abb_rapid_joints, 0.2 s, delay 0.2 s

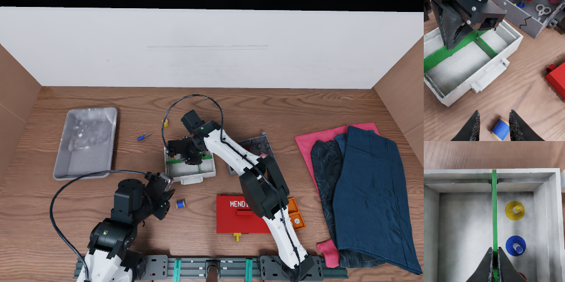R joints 37 137 112 -50 -27 -58, 370 121 58, -8 51 -86, 99 15 0, 3. L joints -14 42 26 -29 20 12, 224 144 155, 59 -47 -66, -56 -82 8, 21. Camera 41 18 876, 45 -1 -89, 0 -100 1
T_ROB_R: MoveAbsJ [37.3,136.9,111.9,-49.6,-27.2,-58.3], vmax, fine, tool0;
T_ROB_R: g_MoveTo 2.7;
T_ROB_L: MoveAbsJ [-13.6,41.7,26.2,-28.8,19.8,11.5], vmax, fine, tool0;
T_ROB_L: g_MoveTo 21.3;

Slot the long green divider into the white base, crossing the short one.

T_ROB_R: MoveAbsJ [37.3,137.9,108.5,-46.3,-26.8,-58.3], vmax, fine, tool0;
T_ROB_R: g_MoveTo 0.0;
T_ROB_L: g_MoveTo 21.1;
